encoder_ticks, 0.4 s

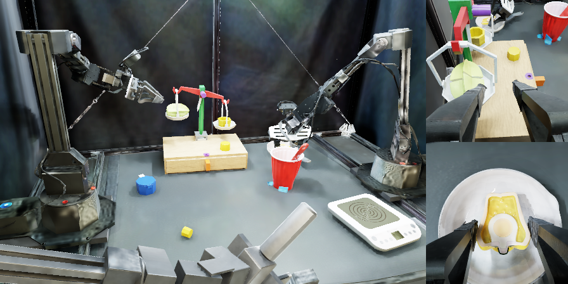R joints -34 10 41 -66 39 119, 297 -234 30, 64 -8 -76, -14 -99 -1, 47. L joints 81 2 24 -74 76 113, 317 214 235, -6 -94 -34, -100 7 -1, 25. Camera -745 287 525, 90 -21 -39, -23 -97 1
1664,2164,2515,1300,2491,3401,47,2975,2066,2324,1211,2910,3330,25

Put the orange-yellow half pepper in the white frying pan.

1664,2166,2516,1300,2491,3397,29,2975,2066,2324,1211,2910,3330,24
